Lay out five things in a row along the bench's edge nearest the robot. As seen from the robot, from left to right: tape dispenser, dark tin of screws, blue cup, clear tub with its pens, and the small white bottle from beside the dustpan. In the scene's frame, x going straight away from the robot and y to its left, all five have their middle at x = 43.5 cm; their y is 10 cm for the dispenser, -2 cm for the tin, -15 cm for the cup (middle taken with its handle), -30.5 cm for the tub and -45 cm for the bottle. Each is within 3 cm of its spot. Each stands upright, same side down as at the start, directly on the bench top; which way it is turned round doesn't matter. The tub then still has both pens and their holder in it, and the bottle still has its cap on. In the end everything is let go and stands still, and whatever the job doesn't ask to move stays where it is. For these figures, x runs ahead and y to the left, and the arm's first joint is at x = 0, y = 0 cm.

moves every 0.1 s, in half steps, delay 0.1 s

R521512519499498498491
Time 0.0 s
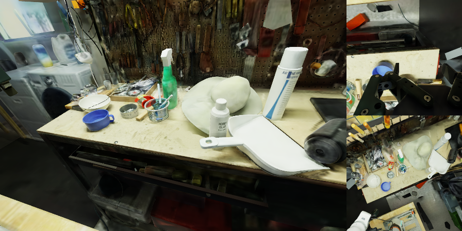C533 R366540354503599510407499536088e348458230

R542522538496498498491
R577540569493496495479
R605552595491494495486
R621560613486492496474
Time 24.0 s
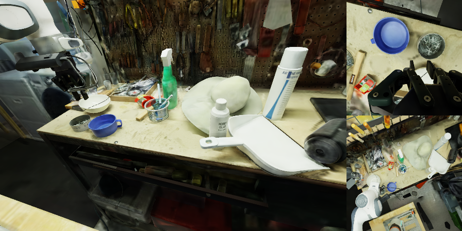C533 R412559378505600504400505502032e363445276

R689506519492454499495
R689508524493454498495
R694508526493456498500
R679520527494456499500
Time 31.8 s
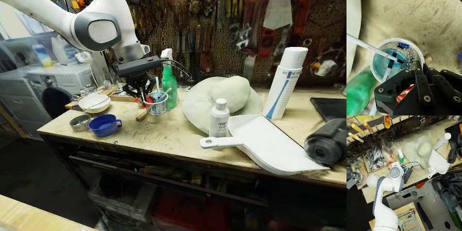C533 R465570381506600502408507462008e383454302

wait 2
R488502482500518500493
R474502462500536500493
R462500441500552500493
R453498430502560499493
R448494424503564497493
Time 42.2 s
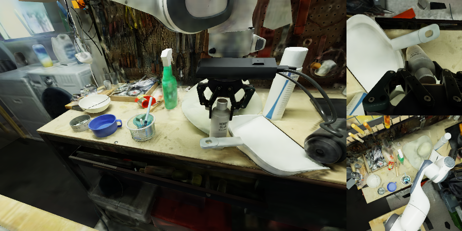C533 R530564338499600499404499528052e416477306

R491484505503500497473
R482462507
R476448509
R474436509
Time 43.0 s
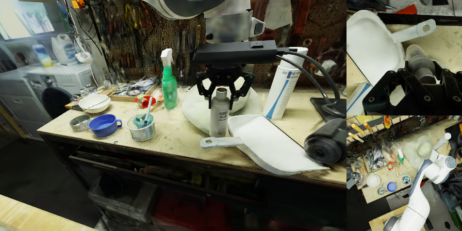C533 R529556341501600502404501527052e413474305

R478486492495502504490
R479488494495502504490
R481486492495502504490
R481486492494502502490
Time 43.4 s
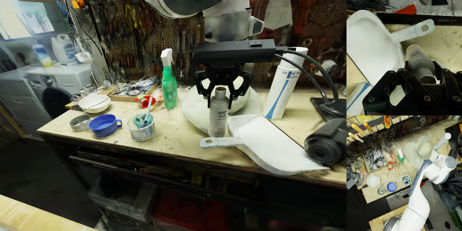C533 R529556341501600502404500526052e413474305

R481486492494502502490
R481486492494502502490
R482484491494502502490
R482484491494504502490
R485484491497504503490
R485488491
R488490492
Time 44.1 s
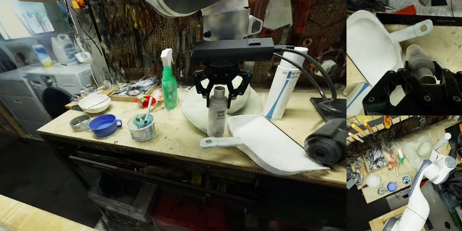C533 R528555341501600502404500526052e413473305

R488490492
R488490492
R489490493
R489490493
R489490493
R489490493
R489490493
R489490493
R493492495
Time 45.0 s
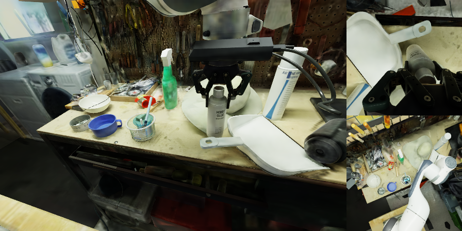C533 R527555340500600501404500527052e412473304

R495496497
R497498497
hold
hold
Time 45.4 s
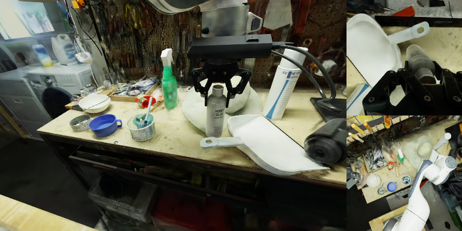C533 R527554340500600501404499528052e411471304

hold
R465500505
R432500514
R394500525
R368496531
R359506530
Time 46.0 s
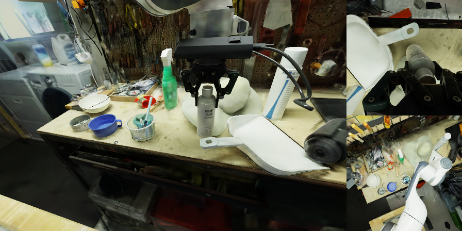C533 R516555344498600499404499528052e405466303

R358518522
R398534511
R439546501
R475544495
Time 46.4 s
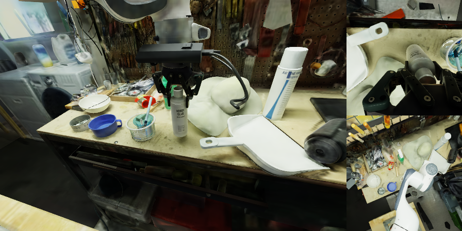C533 R497558348497600499404498527052e394458300

R501540494501500494490
R512532498501500494490
R515526503502500493490
R519518508502500493490
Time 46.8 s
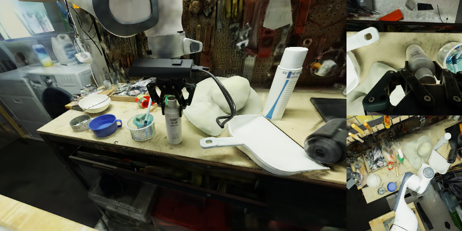C533 R495564346497600499404498528052e393457299

R519514508502500493490
R519514508502500493535
R519516508502500493535
R518514509502500496535
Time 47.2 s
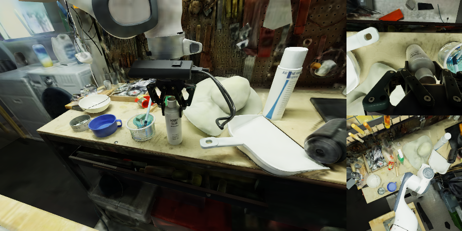C533 R495564346498600499404498528060e393457299

R516510507502500496527
R518504509502500496519
R519502508502500496510
R519502508
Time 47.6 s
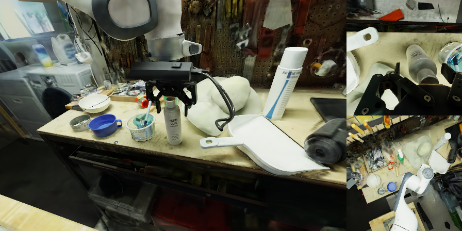C533 R495564346498600499404498528087e393457299

R519502508
R519502508
R519502508
R516502507
R515502506
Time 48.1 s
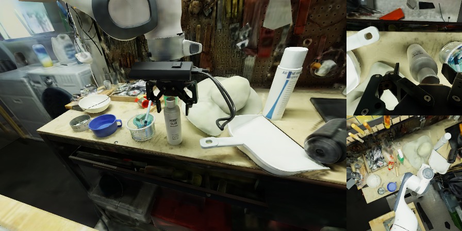C533 R496564346499600500404499528087e393457299

R512504506
R511504504
R511504504
R511504504
R511504504
R510504502
R508504504
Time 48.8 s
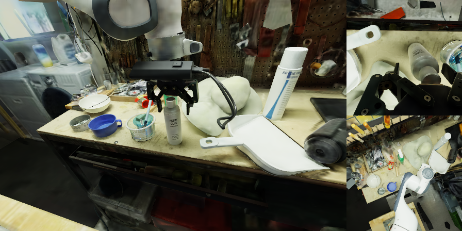C533 R496564346500600500404500528087e393457299

R507504502
R504502502
R504502502
hold
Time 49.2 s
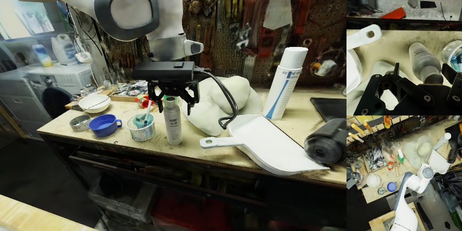C533 R497564347500600500404500528087e393457300

hold
R500470503
R495440504
R488406504
R477380501
R452376526498510501500
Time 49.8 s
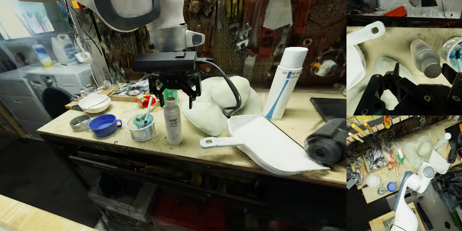C533 R498556348501600501404501527087e392456298

R429386555497522503500
R402432592497530503495
R390476615495536504495
R384512623495540504494
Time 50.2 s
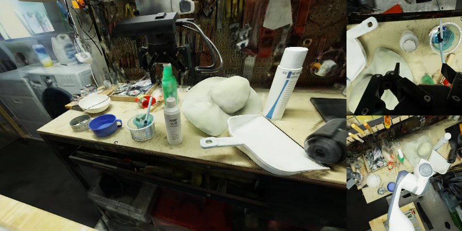C533 R488542361501600503408500539082e387454297

R387530621495542504500
R391536617494544502500
R396538616494544502500
R401538619494544499495
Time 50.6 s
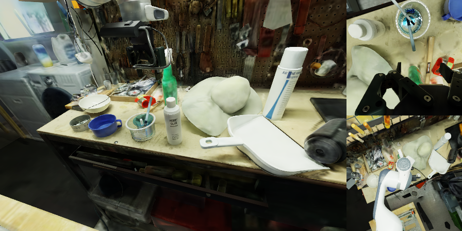C533 R471546382499600502419498558080e384454302

R406536623496544498495
R414546622496546498493
R420558620496546498500
R441580595497536497500
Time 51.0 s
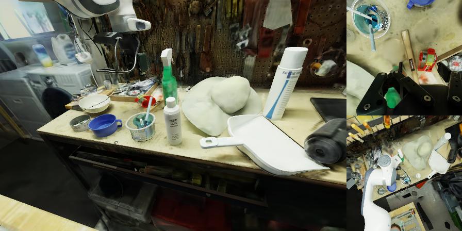C533 R455553401499600501433499575072e382458310

R458596573499524498500
R480590542497514500500
R494576521498508501500
R499544508
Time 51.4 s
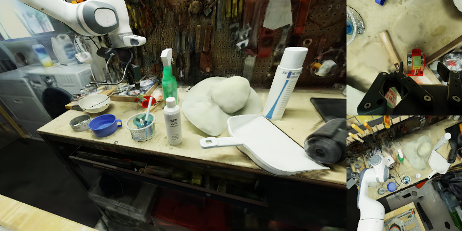C533 R450567410501600500440501580072e382462317

R499518506
R497500503
R497492503
R496494501
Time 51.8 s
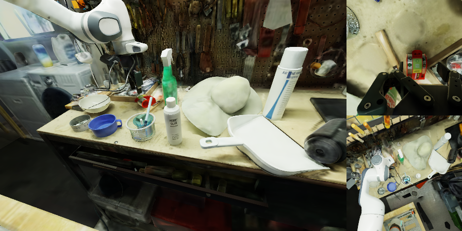C533 R450569410501600500440501580072e383464319

R494496499
R494496499
R493496498
R493496498
R493498498
R493498498
R493498498
R493498498
R493520495
R495542494498500501500
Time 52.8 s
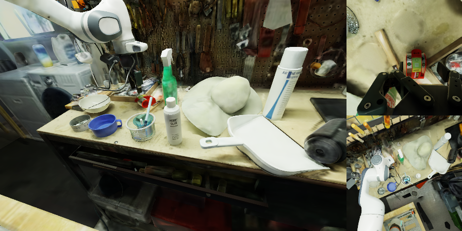C533 R450569411500600500441500581072e383464320

R497566490
R496584488500498500500
R498582491
R499572493
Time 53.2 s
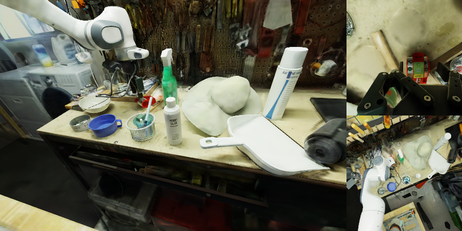C533 R450579410501600500442501581072e384466322

R502556499
R504546502
R501530502501494502500
R500518500501494502500
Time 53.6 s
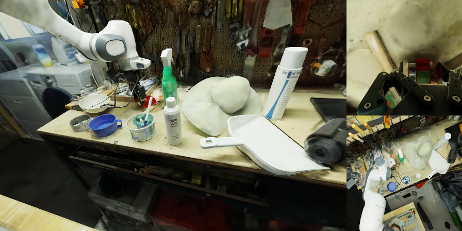C533 R451587410501600499442501581072e385469325

R500508500501494502460
R498502501501494502460
R498502501501494502460
R498502501501496502464
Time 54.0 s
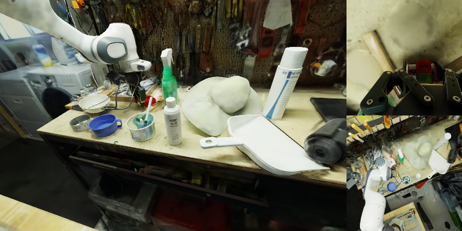C533 R451587410501600499442501581054e385470325

R500502500501496502471
R500502500501496502471
R500504500501496502471
hold
R499476498
R496448498
R495424497
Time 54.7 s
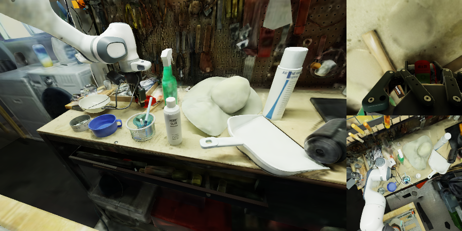C533 R451586411501600500442501581054e385469325

R492406491
R490408485
R490416485
R492438484497496503490
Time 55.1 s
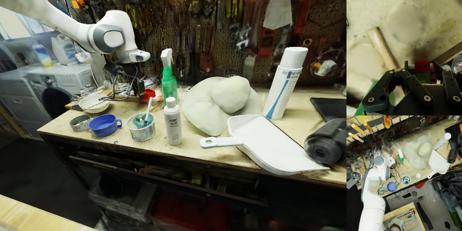C533 R451575412500600502442499581054e384466322

R493458482496496501490
R495476481494496499490
R498486481494496499490
R498490481494496499490
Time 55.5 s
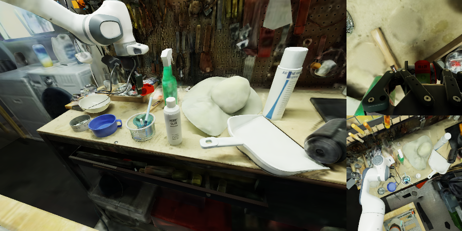C533 R451571412500600503442498581054e383464320

R498490481494496499490
R498490481494496499490
R498490481494496499490
R498490481494496499490
R497490484494496499490
R497490487
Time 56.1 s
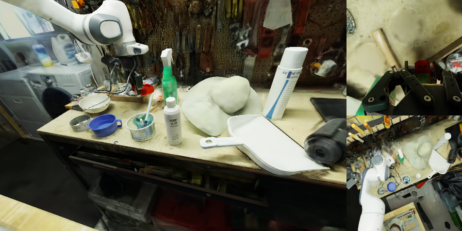C533 R450571411500600501441500581054e383464320

R498494491
R498498494
R499500496
R499500496
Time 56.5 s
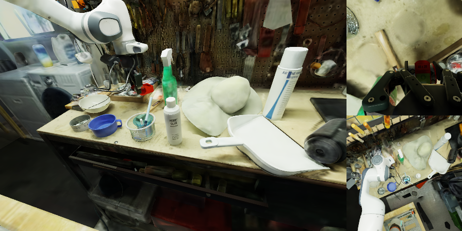C533 R451570410500600500441500580054e383464319

R499500496
R499500496
R499500496
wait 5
R466492489
R437482479
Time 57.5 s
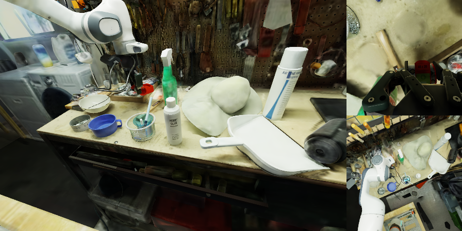C533 R450570410500600499440501580054e382462318

R391474465
R360468454
R339472445
R331478441506504498490
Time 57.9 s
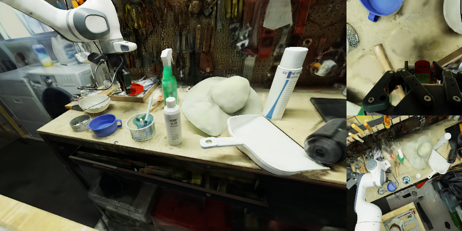C533 R433566405499600497438502579054e376457311

R330488440506504498490
R331494439506506498490
R333498440506506498490
R337498442509506498490
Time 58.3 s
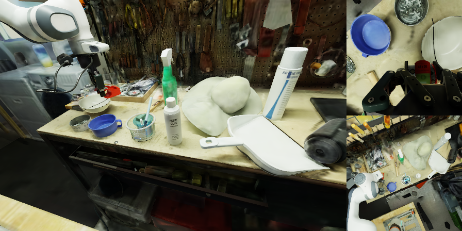C533 R407565397499600496438502578054e368450298

R339496445509506498490
R341496447509506498490
R349494450507506496490
R357494454507506496490
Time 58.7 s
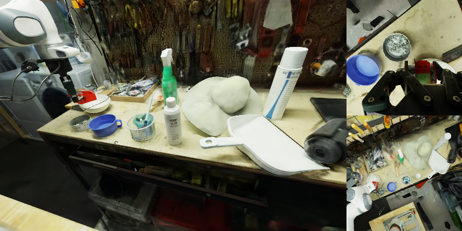C533 R381565388499600496438502578054e363446286

R377498463509506495490
R392504469509506498490
R422534481509508498490
R447562492507508499490
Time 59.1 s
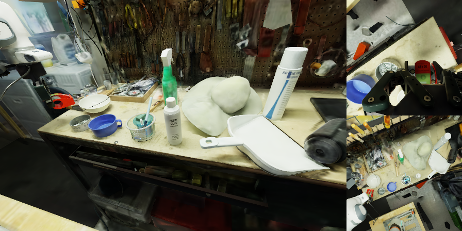C533 R363566381500600497437502578054e360445279

R471588503507508499490
R485602510506508501490
R494592518506508501490
R496578521503506500490
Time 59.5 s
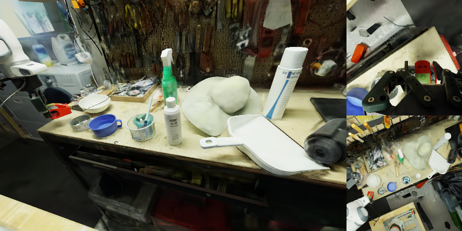C533 R360579378500600499438501578054e360446282

R496558524503506500490
R497542525504506499490
R497534525504506499490
R499532524504506499490
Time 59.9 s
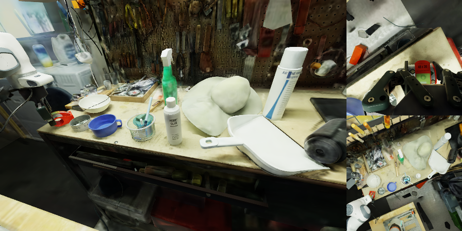C533 R360586378500600498438502578054e360446288

R498524523504506499490
R498518523506506501490
R499516521506506501526
R498516520504506499526
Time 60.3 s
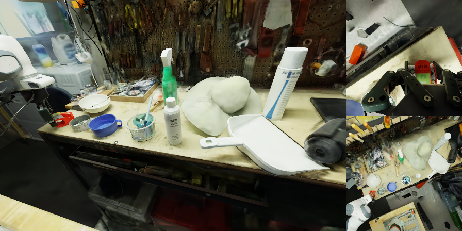C533 R360587379500600498438501578054e360447290

R498514520503506500526
R498512520503506500519
R499506521504506499511
R498502523506506501500
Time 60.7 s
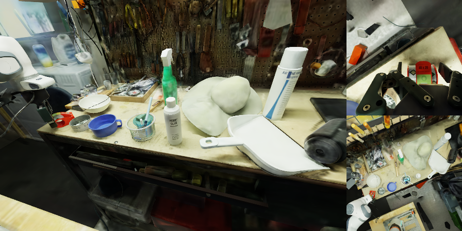C533 R360588379500600498438502578080e360447290

R498502523506506501500
R498502523504506499500
R499504521504506499500
R499504521504506499500
R498504520503506500500
R498504520503506500500
R498504520504506502500
R498504520504506502500
R498504520503506500500
R498504520503506500500
R498504520503506500500
R498504520503506500500
R498504520503506500500
R498504520504506502500
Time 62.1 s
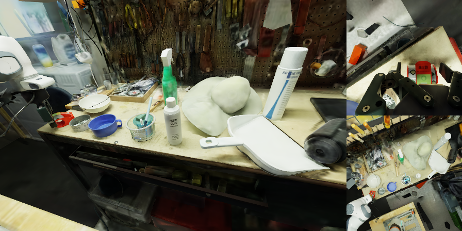C533 R360588379500600499438501579080e360447291

R500504518503506500500
R501504514
R500502510
R504468505
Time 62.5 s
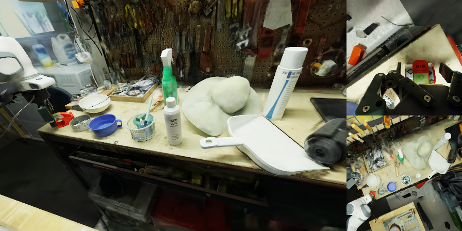C533 R360588380500600499440501580080e360447291

R507434499
R507388487
R503350472
R495342453
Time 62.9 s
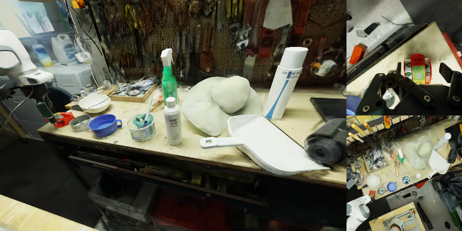C533 R361579381501600499440501580080e360446284

R485348435
R482382430
R481414433
R485454447
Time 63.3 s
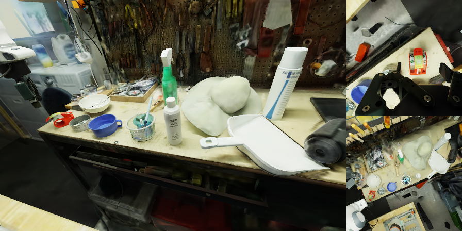C533 R360558375502600500440501580080e359445267

R487482462
R489496473
R488502479
R489502483
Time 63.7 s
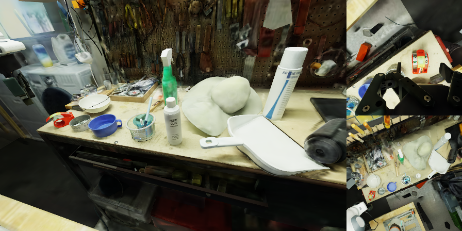C533 R360556372502600501440501580080e359446261

R487500484
R489498486
R489498486
R489498486
R489498486
R489498486
R490498488
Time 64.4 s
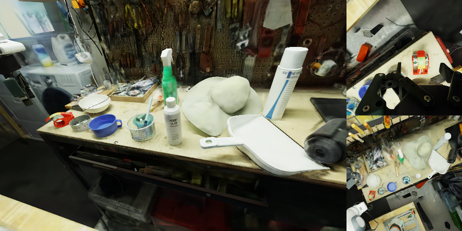C533 R359556372501600500441501581080e359446261

R494498489
R496498493
R498498494
hold
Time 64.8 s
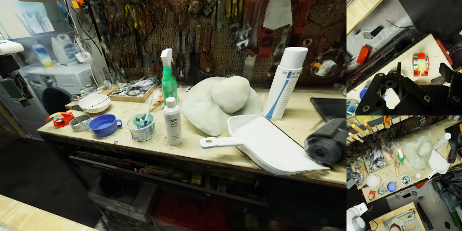C533 R358556370501600500441500581080e358446260

hold
hold
hold
hold
hold
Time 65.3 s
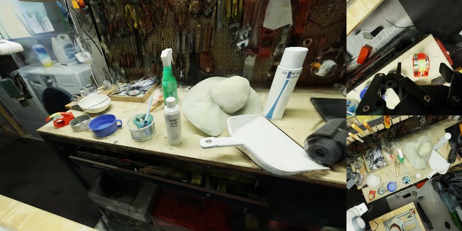C533 R358556370500600500441500581080e358446259

hold
hold
hold
hold
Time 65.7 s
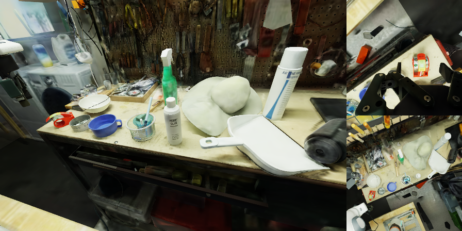C533 R358556370500600500440500580080e358446259

hold
hold
hold
hold
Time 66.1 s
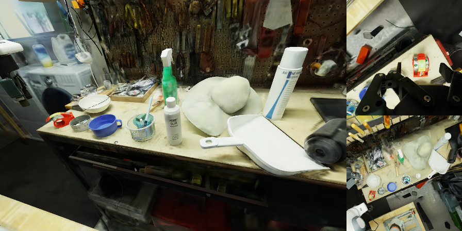C533 R358556370500600500440500580080e358446259

hold
hold
hold
hold
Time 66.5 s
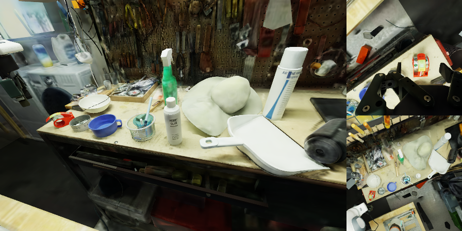C533 R358556370500600500440500580080e358446259

done
